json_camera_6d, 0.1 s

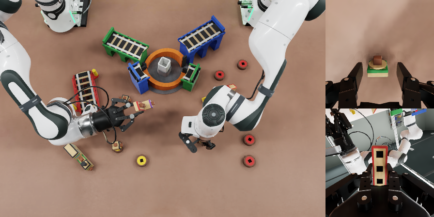R -90 -2 896, 95 -32 -4, -32 -95 3, 31. L 161 132 1045, 2 32 95, -60 -76 27, 57. Camera 1059, -1 -33 -94
{"right": {"position": [-0.090, -0.002, 0.896], "rotation": [0.053, 0.017, 0.998, -0.320, -0.947, 0.033], "gripper": 0.031}, "left": {"position": [0.161, 0.132, 1.045], "rotation": [-0.803, 0.571, -0.171, -0.595, -0.757, 0.269], "gripper": 0.057}}

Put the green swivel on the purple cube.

{"right": {"position": [-0.090, -0.002, 0.896], "rotation": [0.051, 0.017, 0.999, -0.322, -0.946, 0.033], "gripper": 0.000}, "left": {"position": [0.157, 0.141, 1.050], "rotation": [-0.800, 0.570, -0.186, -0.599, -0.752, 0.274], "gripper": 0.053}}
